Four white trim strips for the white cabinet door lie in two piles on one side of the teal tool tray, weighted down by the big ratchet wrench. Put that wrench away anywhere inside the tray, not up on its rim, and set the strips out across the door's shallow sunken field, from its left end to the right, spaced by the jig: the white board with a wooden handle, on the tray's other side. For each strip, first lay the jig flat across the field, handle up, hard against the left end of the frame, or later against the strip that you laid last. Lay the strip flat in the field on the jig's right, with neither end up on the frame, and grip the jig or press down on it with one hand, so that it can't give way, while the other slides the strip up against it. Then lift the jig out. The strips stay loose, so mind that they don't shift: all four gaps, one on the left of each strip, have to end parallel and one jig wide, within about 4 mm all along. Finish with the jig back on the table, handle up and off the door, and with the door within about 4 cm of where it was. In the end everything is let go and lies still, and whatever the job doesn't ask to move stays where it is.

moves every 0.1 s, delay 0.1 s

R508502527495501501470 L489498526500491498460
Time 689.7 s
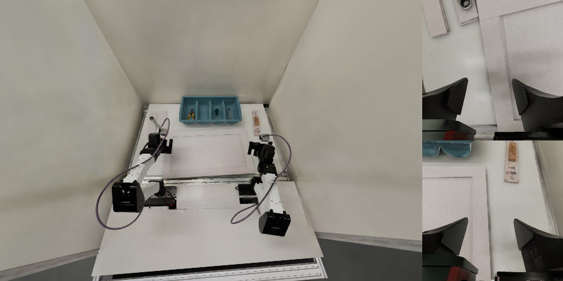C560 R582713362505540591600494497085 L421723364497573569599513490085

R515504555489502502470 L478497552501482497460
R523503580486503502478 L468492578503473496470
R528489596491503501500 L462482595508468496500
R529475602498503500500 L460473598513467497500
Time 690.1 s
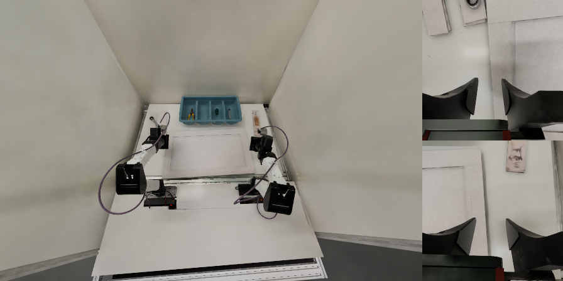C560 R586725377505565576600497496056 L415729377488580559599510507045

R530468603500503500500 L459467599515465498500
R529475600496503500500 L458472595513465498500
R529488591490503501500 L458479589511465498500
R528498580486503502500 L461484574508467497500
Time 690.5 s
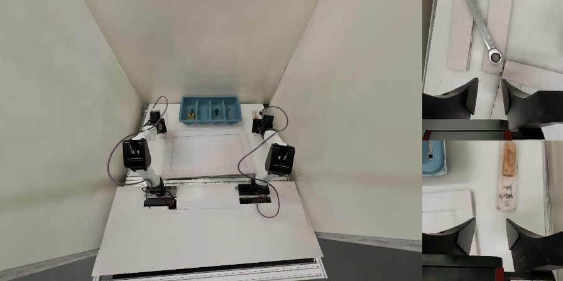C560 R594719411506567574600498494056 L405724409471573561593506537045

R527503573483503503500 L464487560506470498500
R524504558483503503500 L471489541504475498500
R521504544484503503500 L476489529503480499500
R515505523486503502500 L482491516501485500500
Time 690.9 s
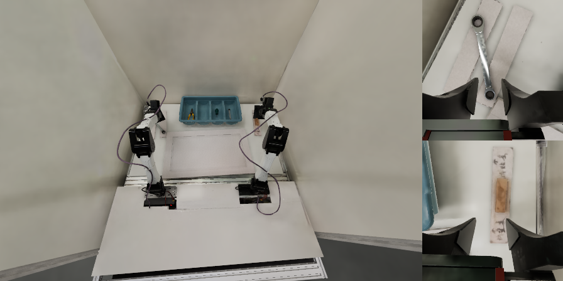C560 R601720439505576565600499492056 L397723427459572556581501558045

R512503512488503502500 L484492510501488501500
R509502501490502502500 L487492505501491501500
R508500498492502501500 L489493502501493502500
R507500493494502501500 L490492502501495502500
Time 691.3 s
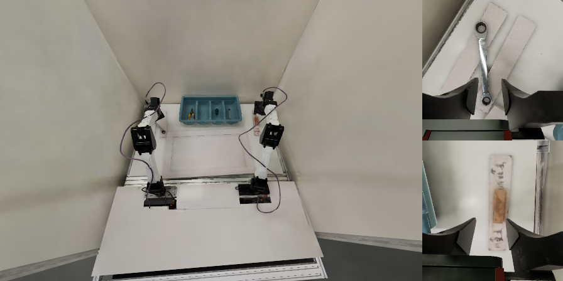C560 R602722443504581559600500492056 L396723428457573553578501562045

R507498493496502500500 L490491503502496502500
R507497494498502500500 L491490504502496502500
R508495498 L491490504502496502500
R508494499 L492491504502497502500
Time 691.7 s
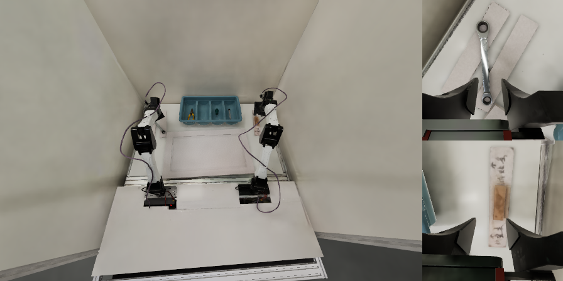C560 R602722441504583556600501492056 L395721429455572553577501564045

R508494500 L494495501501498501500
R507494500 L497499500
R505495501
R502498501
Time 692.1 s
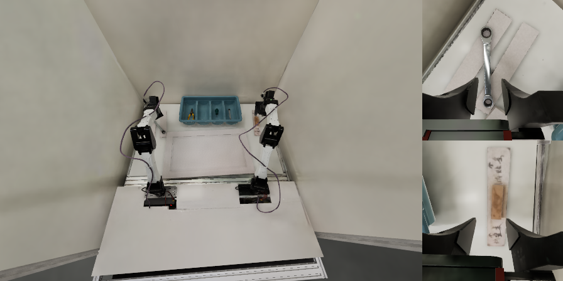C560 R604721441505582556600500491056 L393720429454571553576501565045

hold
hold
hold
R499502500
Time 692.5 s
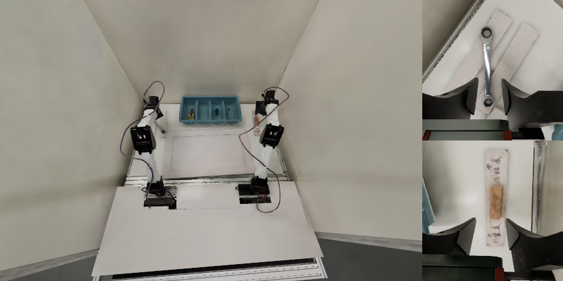C560 R604721441505582556600500490056 L393720429454571553576501565045

hold
hold
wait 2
R505517509 L492517504506500505500
R510534518 L483533507512499511500
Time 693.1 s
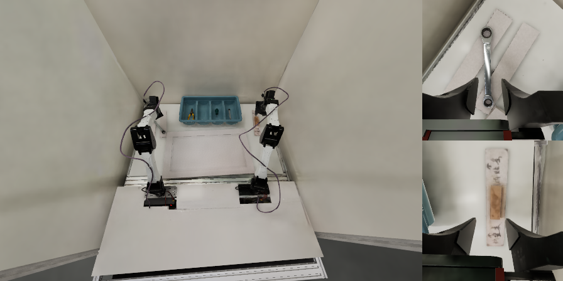C560 R604721441505582556600500490056 L393721430453571553576501565045

R511548521 L481548507513499512500
R512555518500501500500 L482544508513499511500
R509542511 L485521516514500509500
R507528509504500499500 L488513515512500507500
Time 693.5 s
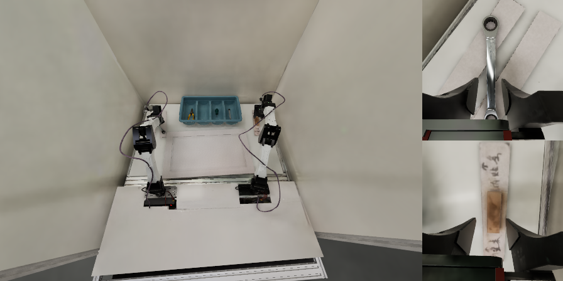C560 R606739445505585553599501489056 L390738430448563558575502566045

R505516508505500499500 L492511508508500505500
R504511507504500499500 L494510503504500504500
R504503507504500499500 L495509500502500503500
R504501506504500499500 L495509498
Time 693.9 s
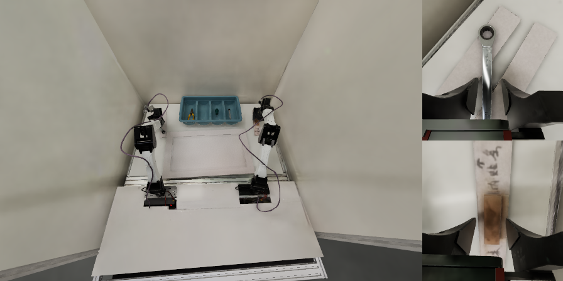C560 R606743446505584554599500489056 L389740432447559561575499566045

R503502503503500499493 L496508496
R503503501502500499493 L496507495
R503502500501500500494 L496507494
R503498501 L496507494
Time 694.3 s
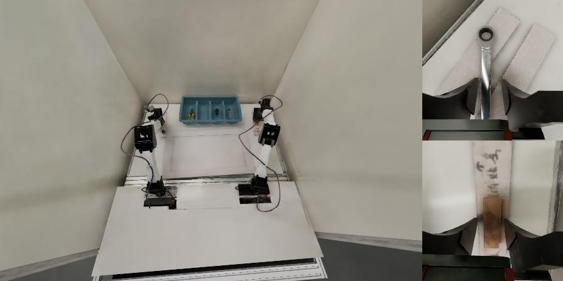C560 R606744447506584555599500489049 L389740433446558561575499566045

R503497502 L496508494
R503497502 L497507494
R503497502 L497503497
R502498501
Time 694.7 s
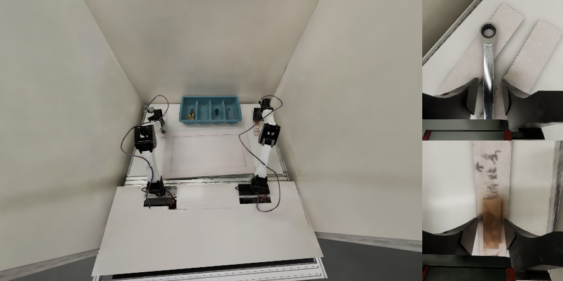C560 R607744447506583556599500489049 L388743431446558560575501566045

R501498500
hold
R499498499
R499498499
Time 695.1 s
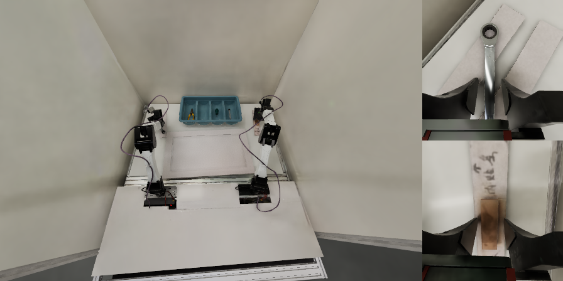C560 R608745447506583556599500489049 L388742431445558561575501566045

R499497500
R499496500
R499496499
R499496499
R499497499
R499497499
R499497499
R499497499
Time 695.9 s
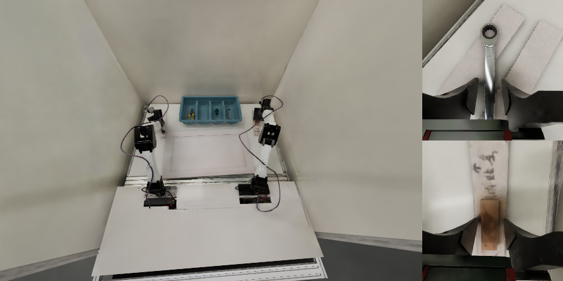C560 R608745447506583556599500489049 L388742431445558561575501566045

R500497500
R500497500
R500497500
R500497500
R500497500
R500497500
R500497501
R500497502
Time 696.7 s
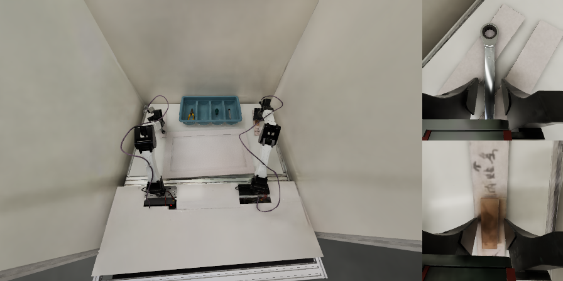C560 R607745447506583555599500489049 L388742431445558561575501566045

R500498502
R500498502
R500498502501500499460 L501500500500500500460
R500498502501500499460 L500500500500500500460
R500498502501500499462 L501500500500500500469
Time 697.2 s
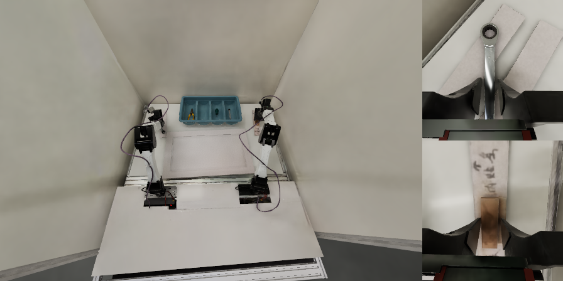C560 R607744446506583555599501489028 L388742431445558561575501566019

R500498502501500499471 L500500500500500500483
R500498502501500499471 L500500500500500500483
R500499502501500499471 L500500500500500500483
R500499502
R500499502
R501483503504500499490
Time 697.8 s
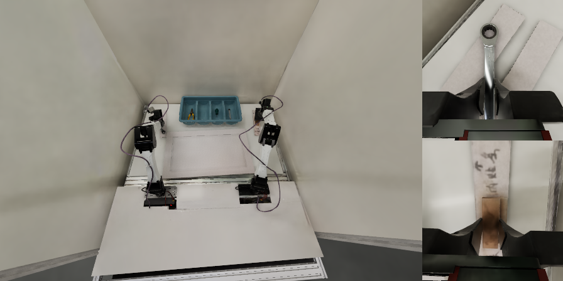C560 R607744446506583555599500489028 L388742431445558561575501566019

R502468505507500499490
R502453506509500498490 L500481502504500501490
R502444508512499498490 L500462504508500501490
R497450494510499498490 L500443505511502501490
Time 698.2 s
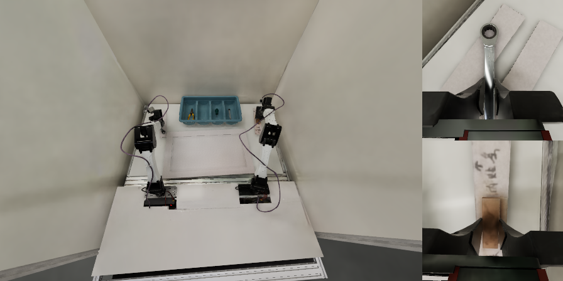C560 R608734448507580560599499489028 L388742431445558561575501566019

R492461479508499498490 L500425507514503501490
R483479453504499499490 L500409510512513501490
R479488439504500499490 L500399513511522501490
R477492431505500499490 L500397512506531501490
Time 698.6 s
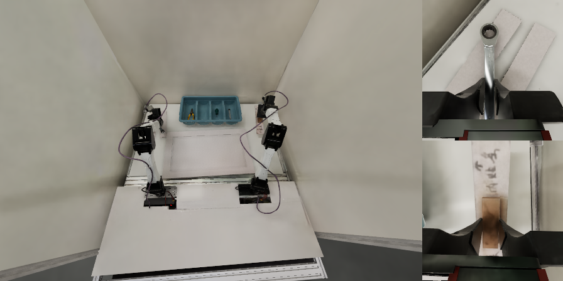C560 R605725433508578562599499489028 L388732429450558564579500561019

R476491432506500499490 L502398512503537501490
R474490435507500499490 L517407519504538502490
R473492436506500500490 L534417521504538503490
R470497436504500500490 L560438528507532503490
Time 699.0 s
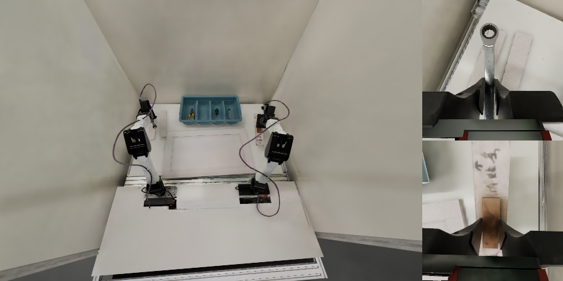C560 R596720404509576565599497490028 L387714431472562573593500536019

R468501436 L580453536509527503490
R459506445 L594464544512523502490
R452510452499501502490 L600472550513521501490
R441514465497501503490 L594478553514517501490
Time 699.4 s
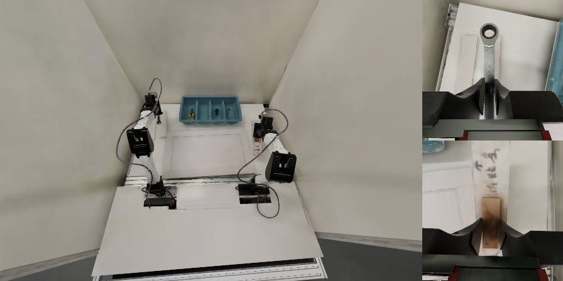C560 R585717387508573568600496493029 L410710439486561578599501517019

R435520472494501503490 L585480552515514500490
R428525480492502503490 L581476552516511499490
R424529485490504502490 L580470552517510499490
R423530488490505501490 L573465549518508498490
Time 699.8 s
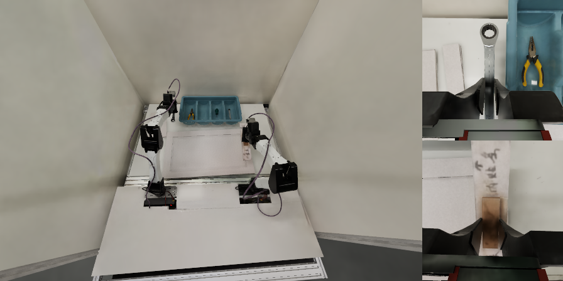C560 R560718380500573569600499501029 L435716451497560580600502502019

R423530492490506500490 L567465542517507498490
R423523497492507500490 L551467531514505497490
R422516501495507500490 L538469525512503497490
R422516501496507499490 L524468519511502497490
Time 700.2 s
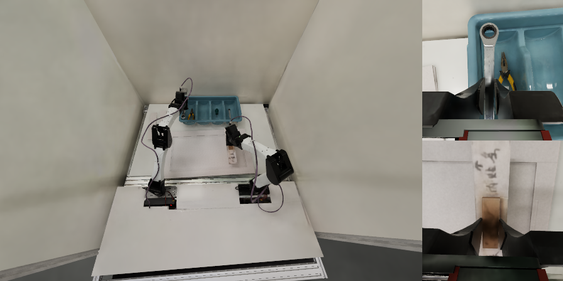C560 R532724377497578562600500506029 L452716460504554584600502494019

R422520499495507498490 L517467515510501497490
R425523497494506497490 L513466512510501497490
R427525497494506497490 L513464511510501497490
R441529497494505496490 L513465510511501497490
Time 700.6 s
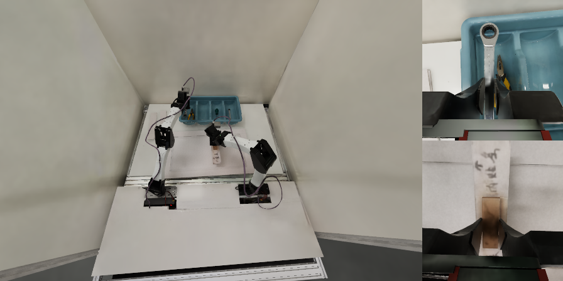C560 R501727377493580560600503508029 L453717462503555584600503494019

R453532498495505495490 L513465509511501497490
R476537500496505494490 L513466509511501497490
R491540503497506494490 L513466509511501497490
R502538504497505494490 L512466509511501496490
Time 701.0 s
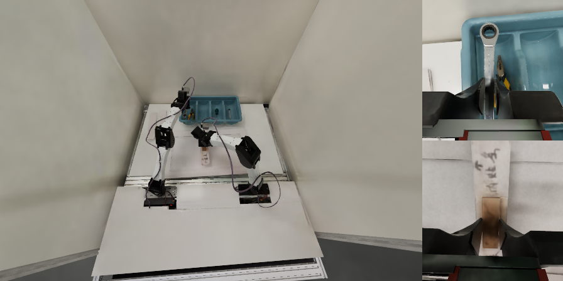C560 R491733376494582557600502507029 L455716462503554584600503494019

R503535507499505495490 L510468509510501496490
R502531507499504496490 L505472508509500497490
R502529506500504496490 L500478506506500498490
R504527504499504496490 L498487503504500499490
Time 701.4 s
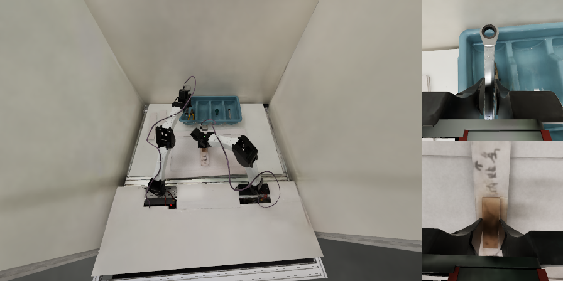C560 R490736377494582558600502507029 L457710465505547588600501494019

R505526503499503495490 L498493500
R506525502499503495490 L497498499
R507525501498503495490 L497500498
R507525501498503494490 L497500497
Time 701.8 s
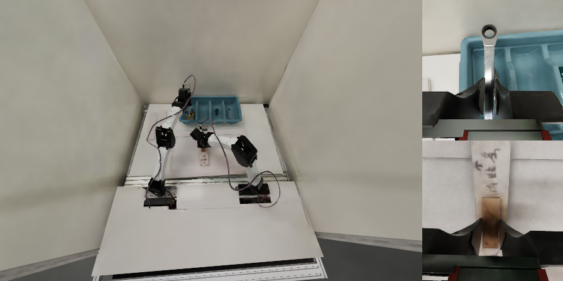C560 R489736378493581558600503507029 L457709465505546589600500494019

R508526500498503494490 L498500497
R508524500498503494490 L499500497
R506515500499503496490 L500498498
R504505500 L500496498
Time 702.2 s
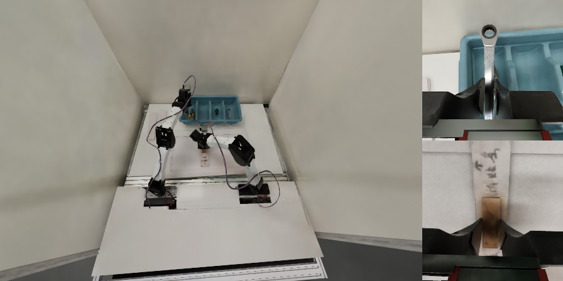C560 R490741378497582557600499506029 L457709465505546588600501494019

R504504500 L500496498
R504504500 L500498499
R504504500
R504504500 L501503500
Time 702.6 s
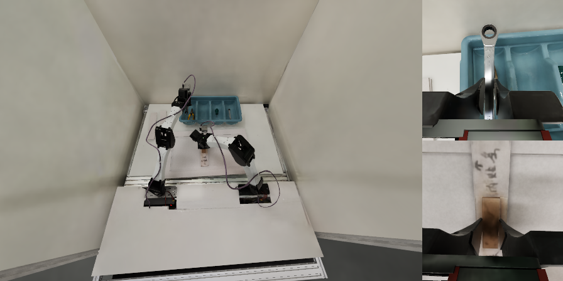C560 R490741378497582557600499506029 L457708464505546589600500494019

R504504500 L501503500
R504504500 L500503500
R504504500 L500503500
R503504499 L500503500
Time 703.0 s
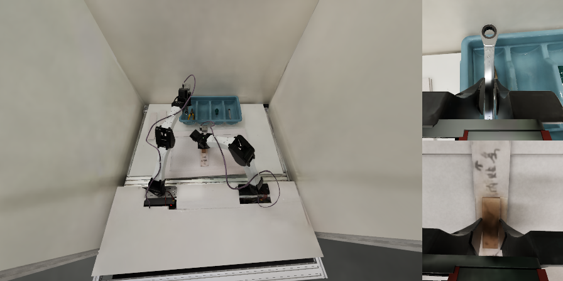C560 R490741378498582558600500504029 L457708464505546589600500494019

R503504499 L500503500
R503504499 L500503500
R503504499 L500503500
R503503499 L500503500
R503503499 L500503500
R503503499 L500503500
R503503499 L500503500
R502503499 L500502500
R502503499 L500502500
R502503499 L500503500
R502503499 L500502500
R502503499 L500502500
R494494499500499502523 L501520501497500500490
R486485500502498506523 L503538503495500500490
R486485500502498506522 L504555504492500501490
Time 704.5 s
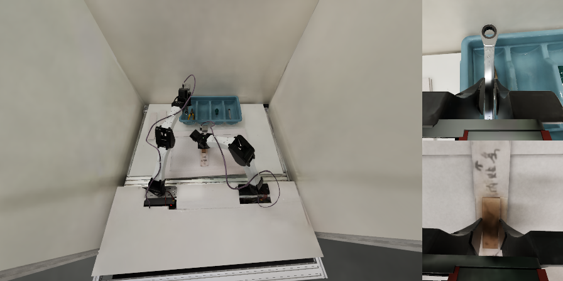C560 R490741378499581558600499503048 L457708464505546589600500494019

R486485499501497506500 L505571505490500501490
R485468501503497509500 L504580505490500501490
R484452503506497512500 L503575504491500500490
R483436505508497515500 L503554504495500499490
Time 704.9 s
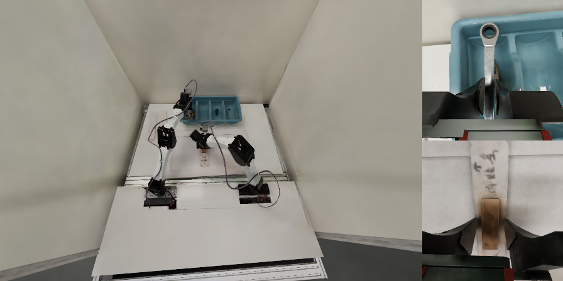C560 R490741378499581558600499503050 L457726464504555583600502494019

R481421506511497518500 L503538505
R481414506512497520500 L503530505
R482415506512497519500 L502530503
R496430504512497516500 L502528502
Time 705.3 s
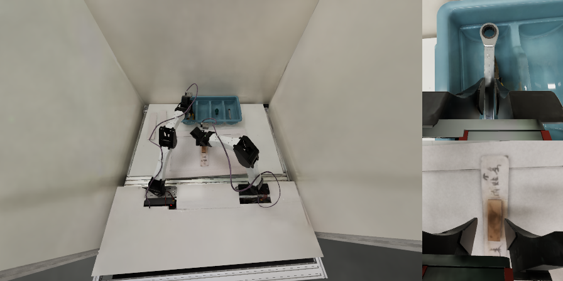C560 R489727380491576564600509503050 L458731465505554584600501493019

R510443502512497512500 L501526501
R537462497514497507500 L501523501
R558478494515497502500 L501524501
R573488497517497498460 L501522500
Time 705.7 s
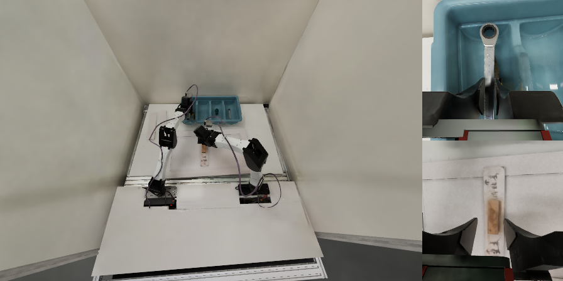C560 R502722376491570571599510503045 L458732465505554584600501493019

R574489502519497498460 L501521500
R569488504520496498466 L501522500
R565488504521494498493 L501521500
R554486506520493499500 L501520500
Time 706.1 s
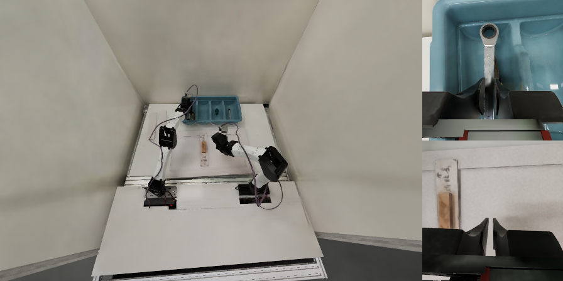C560 R530728373499563578600501501003 L458733465505554584600500493019

R545485507519493499500 L500518500
R527482509516492501500 L500514500
R515481508514491502500 L500507499
R502481508511490503500 L500499500
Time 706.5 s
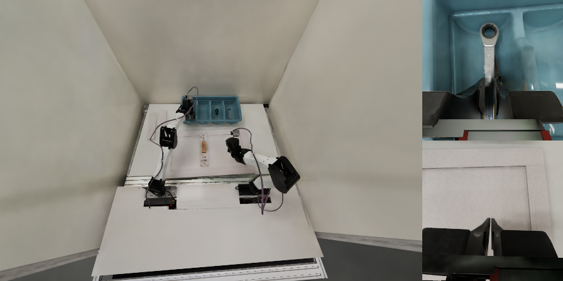C560 R544729373503556583600496499003 L458739465506556582600500493019

R496482506509490503500 L500494501
R490482506508490504500 L500495501
R488483505507491504500 L500495501
R488483505506491505500 L499495501
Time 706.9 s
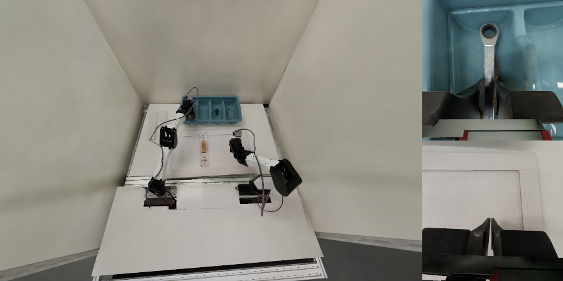C560 R546729374502553585600495501003 L458739465506556582600500493019

R488483505506492505500 L499495501
R488484504505492505500 L500495501
R488484504505492505500 L500495501
R489486504505493505500 L500495500
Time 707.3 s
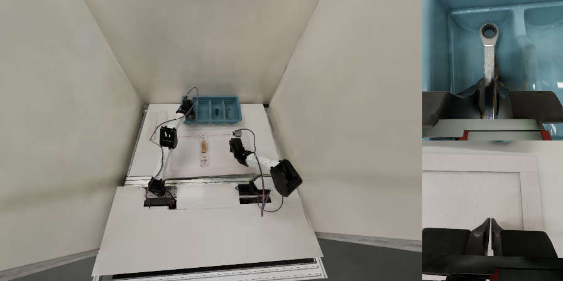C560 R545727374499551586600496504003 L458739465506556582600500493019

R492491502503495503500 L499495501
R494498501501497502500 L500495501
R497501499 L500495501
R499502499 L500495500
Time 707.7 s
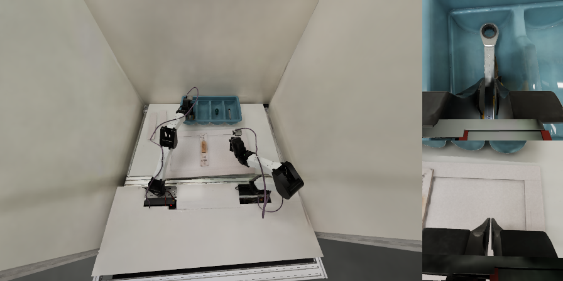C560 R543724375493548587600500508003 L458739465506556582600500493019

R500502499 L500496501
R501502499 L499496501
L500496500
L500496501
L500496500
L499496501
L499496501
L500496500
L500496500
L500497500
L500496500
L500496500
L500496500
L500497500
L500497500
L500497500
L499497500501499500514
L500497500501499500513
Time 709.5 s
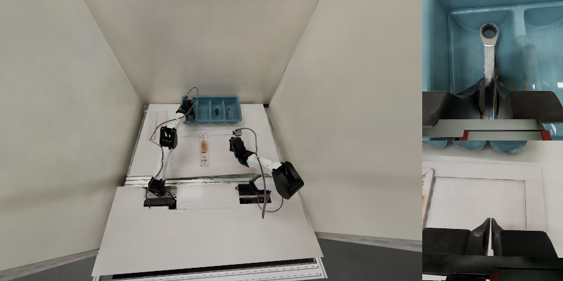C560 R543724375493548587600499508003 L458738466506555583600500493024

L500497500501499500512
L500504497
L500516494495500501500
L500525492493501502500
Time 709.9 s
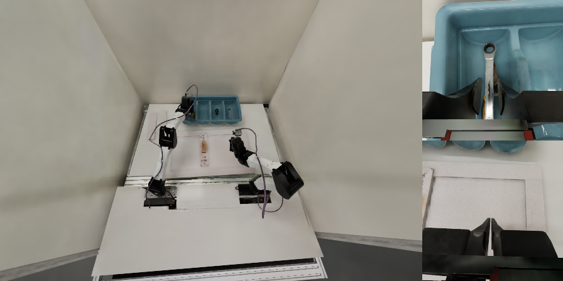C560 R543724375493549587600499508003 L458731468505550586600499494031

L500526492493501502500
L500526492493501502500
L500525493493501502500
L500494489496501501500
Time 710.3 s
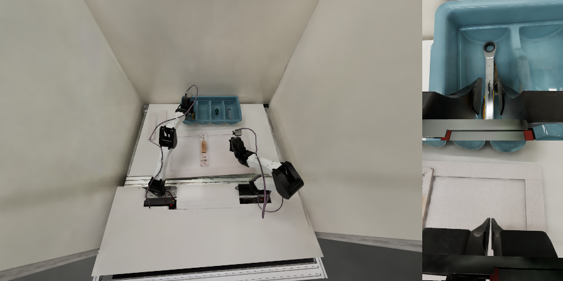C560 R543724375493549587600499508003 L458733466505552585600500494031

L501462486500501501500
L502432483503501500500
L503397484509500499500
L507376484513500498500
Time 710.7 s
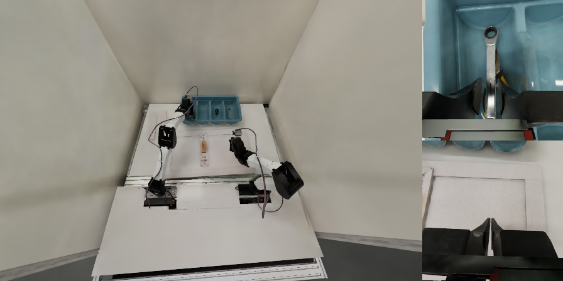C560 R543724375493549587600499508003 L458725461505556583600501494031

L508380479513500499500
L513416460505498499500
L517451445498496500500
L523484427492494500500
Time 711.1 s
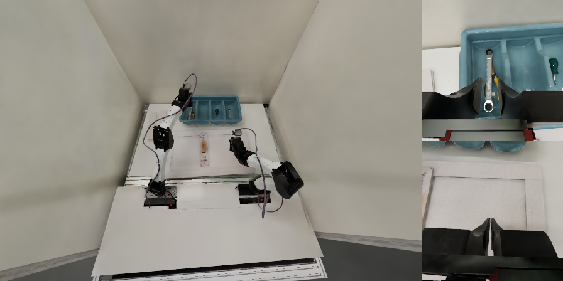C560 R543724375493549587600499508003 L461701453504551586600501495031

L526498421490493500500
L526503419490491499500
L524500421491490499500
L522503424490490498500
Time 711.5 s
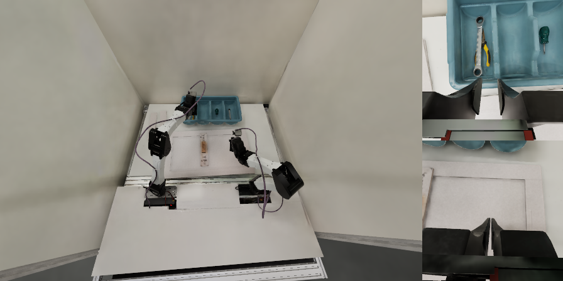C560 R543724375493549587600499508003 L472704426501563578600502497031

L521507424488490498500
L521517425486492498526
L521526425483493499526
L518529431483495499519
